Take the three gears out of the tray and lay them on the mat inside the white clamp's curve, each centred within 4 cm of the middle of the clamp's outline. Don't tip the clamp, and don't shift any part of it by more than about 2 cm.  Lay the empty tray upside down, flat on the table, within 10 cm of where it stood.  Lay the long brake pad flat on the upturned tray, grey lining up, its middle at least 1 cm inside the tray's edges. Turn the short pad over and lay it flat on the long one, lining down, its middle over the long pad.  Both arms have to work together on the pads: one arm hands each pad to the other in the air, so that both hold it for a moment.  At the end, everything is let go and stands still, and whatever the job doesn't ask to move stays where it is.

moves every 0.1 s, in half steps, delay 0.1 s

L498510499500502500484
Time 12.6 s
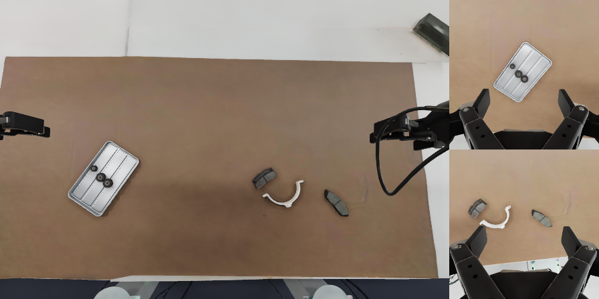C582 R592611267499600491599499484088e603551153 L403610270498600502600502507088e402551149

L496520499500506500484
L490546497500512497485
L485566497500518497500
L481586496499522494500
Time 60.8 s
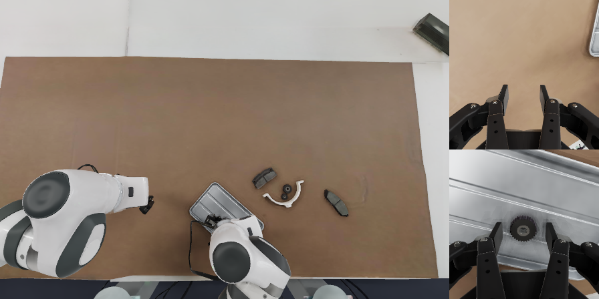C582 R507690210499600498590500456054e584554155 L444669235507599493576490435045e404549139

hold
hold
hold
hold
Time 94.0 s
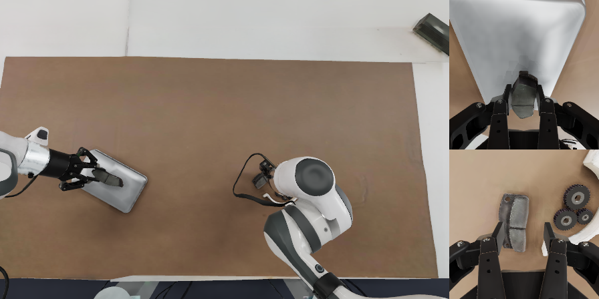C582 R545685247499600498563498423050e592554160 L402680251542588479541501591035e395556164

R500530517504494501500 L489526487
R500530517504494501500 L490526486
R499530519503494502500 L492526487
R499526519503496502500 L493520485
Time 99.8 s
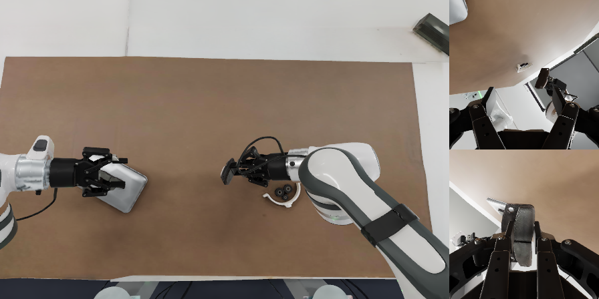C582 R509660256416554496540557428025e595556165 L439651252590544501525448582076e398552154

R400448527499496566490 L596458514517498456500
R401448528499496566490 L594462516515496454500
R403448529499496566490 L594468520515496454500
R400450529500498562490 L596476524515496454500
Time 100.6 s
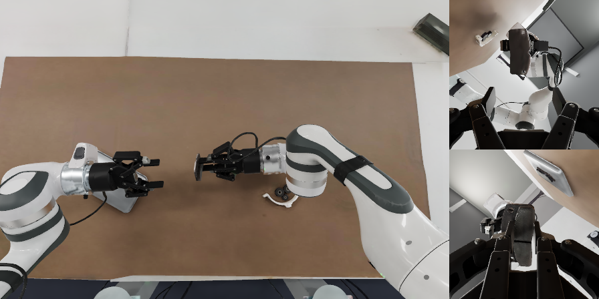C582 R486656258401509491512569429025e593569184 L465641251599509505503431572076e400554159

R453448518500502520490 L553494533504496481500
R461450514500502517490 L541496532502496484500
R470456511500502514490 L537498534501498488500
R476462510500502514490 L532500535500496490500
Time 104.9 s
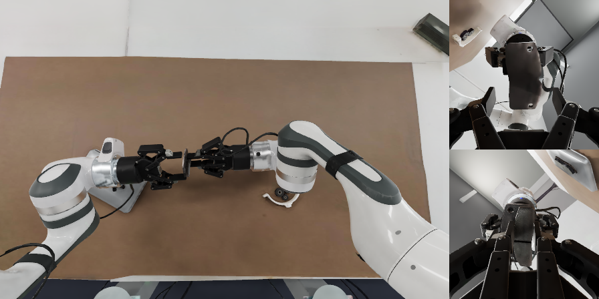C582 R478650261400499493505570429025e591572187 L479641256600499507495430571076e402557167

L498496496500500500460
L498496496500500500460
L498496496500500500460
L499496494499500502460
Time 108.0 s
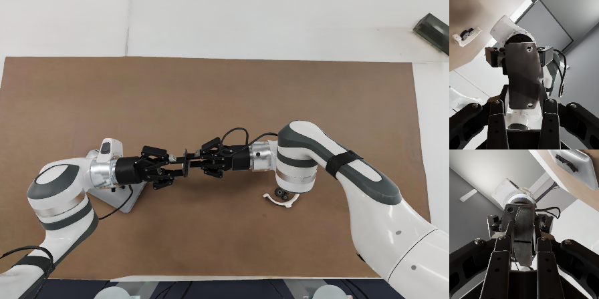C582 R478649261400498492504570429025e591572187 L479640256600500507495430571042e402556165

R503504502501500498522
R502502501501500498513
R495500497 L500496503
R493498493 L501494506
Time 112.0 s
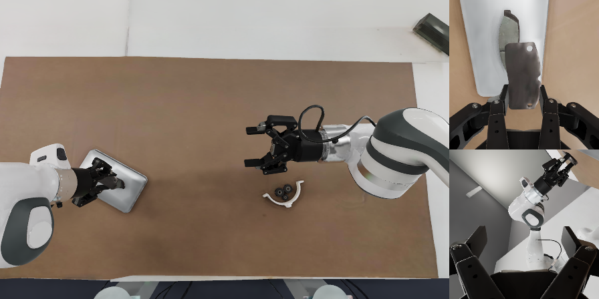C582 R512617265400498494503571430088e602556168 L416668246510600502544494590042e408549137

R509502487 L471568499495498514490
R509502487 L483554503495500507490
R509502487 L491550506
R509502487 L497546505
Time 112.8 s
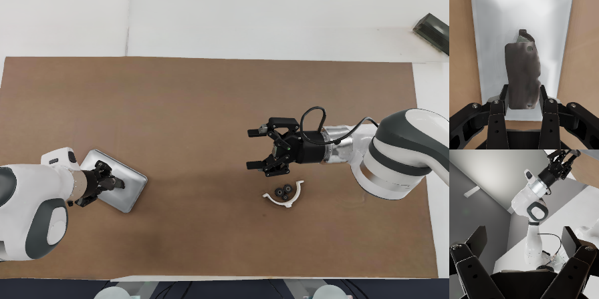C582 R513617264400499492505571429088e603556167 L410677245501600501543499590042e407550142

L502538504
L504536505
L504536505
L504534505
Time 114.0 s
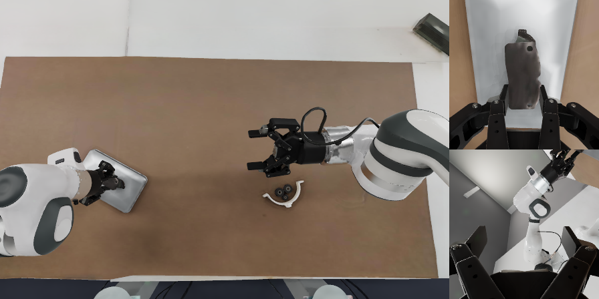C582 R513617263400499492505570429088e603556167 L410682245501600500543500590042e406550146

L502514504
L502514504
L503514502
L503514502
L503514502
L503514502
L502514504
L502512504
L500508503
L500504503
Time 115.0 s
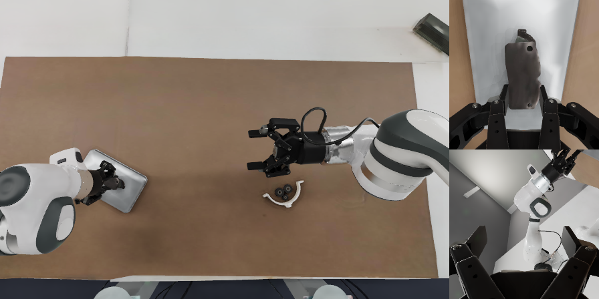C582 R513617263400499492505570429088e603556167 L410683245501600500543500590042e406550147

L500504503
L500504503
L500504503
L500504503
L500504503
L500504503
L500504503
L500504503
L500504503
L500506503
L500508503
L500510503500500500524
L500510503500500500524
L500506503500500500524
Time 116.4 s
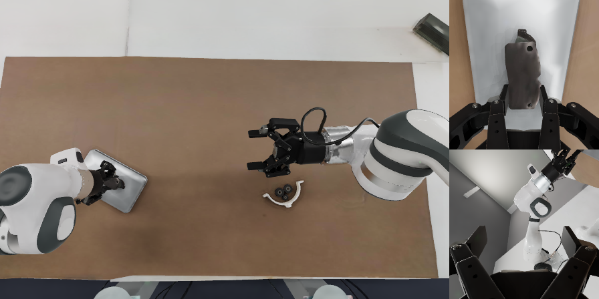C582 R513617263400499492505570429088e603556167 L410683245500600500543500590046e406550147

L502500501498500499516
L501478498
L502454497
L502428487500500500523
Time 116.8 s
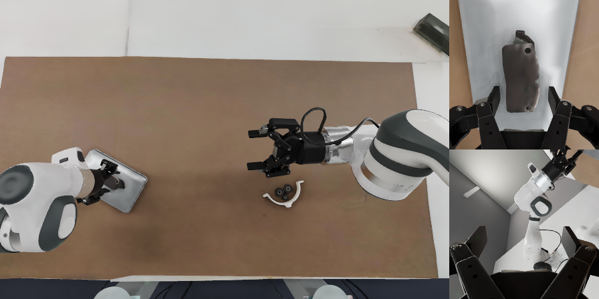C582 R513617263400499492505570429088e603556167 L410684247500600500543500590066e405551147

L501408474499500502523
L504390461500500500521
L505378452501500498507
L508380447
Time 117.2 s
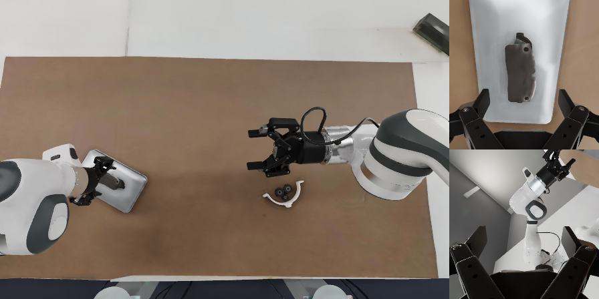C582 R513617264400499492505570429088e603556167 L409675246499600499542501591089e407550143

L511384444
L513406450501504496500
L516426457500504493500
L517450466499504492500
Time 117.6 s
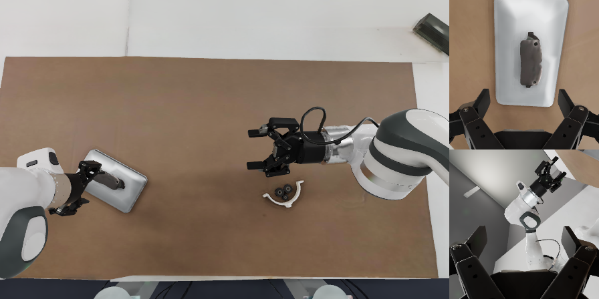C582 R513617264400499492505570429088e603556167 L408662242497600500541501591088e411549131

L518468471499506492500
L519478477499506492500
L519480477499506492500
L519480477499504492500
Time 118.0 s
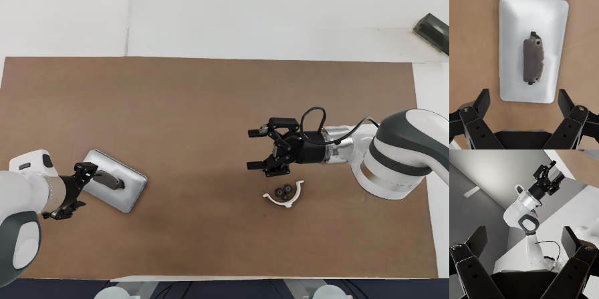C582 R513617264400499492505570429088e603556167 L408659241496600500541501591088e412549128

L519480477499504492500
L519480477499504492500
L519480477499504492500
L519480477499504492500
L516480482500504493500
L508484486
L503490490
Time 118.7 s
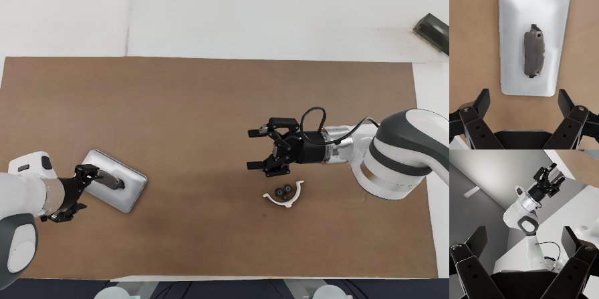C582 R513617264400499492505570429088e603556167 L410657239500600499542501591088e412549126

L501498491
L500504493
L500504493
L500504493
L500504493
L500504493
L500504493
L500504493
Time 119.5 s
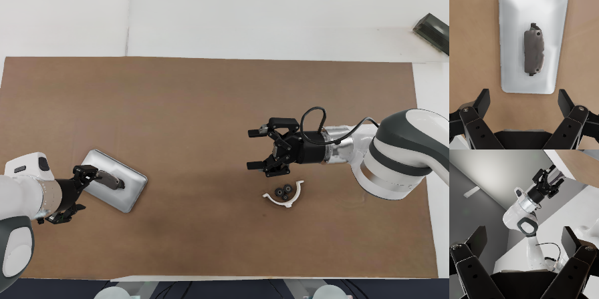C582 R513617264400499492505570429088e603556167 L411656239500600500543500590088e412550125

L499504494
L500502497
hold
hold
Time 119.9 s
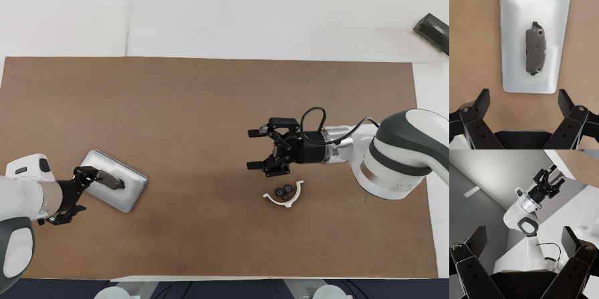C582 R513617264400499492505570429088e603556167 L411657238500600499543501590088e412550125

hold
hold
hold
hold
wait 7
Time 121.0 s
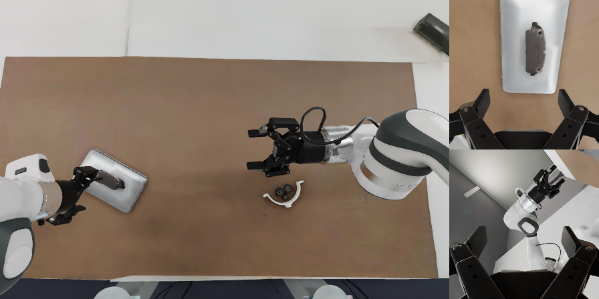C582 R513617264400499492505570429088e603556167 L410657238500600500543500590088e412550124

done
